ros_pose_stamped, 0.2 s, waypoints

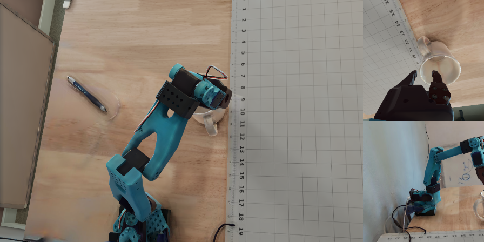R 215 -139 109, 15 -10 -98, 32 94 -5, 29. Camera 7 -250 742, 25 25 -94, 9 -97 -23
pose: {position: {x: 0.2149, y: -0.1385, z: 0.1092}, orientation: {x: 0.162, y: 0.983, z: -0.036, w: 0.081}}
gripper: {position: 0.0295}

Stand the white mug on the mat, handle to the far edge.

pose: {position: {x: 0.2153, y: -0.1387, z: 0.0971}, orientation: {x: 0.162, y: 0.984, z: -0.031, w: 0.068}}
gripper: {position: 0.0281}
